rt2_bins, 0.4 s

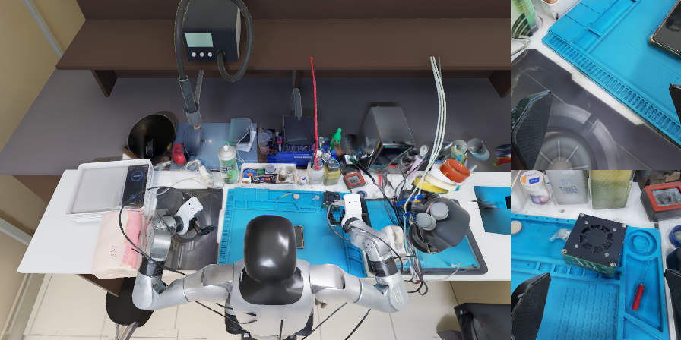R 275 -243 80, 81 10 -58, 11 -99 -1, 82. L 217 204 115, 50 -62 -60, -79 -61 -1, 82. Camera -198 23 982, 57 3 -82, 2 -100 -2

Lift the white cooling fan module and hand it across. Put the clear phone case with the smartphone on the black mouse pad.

0 144 135 113 127 127 100 0 125 91 119 129 126 102 0
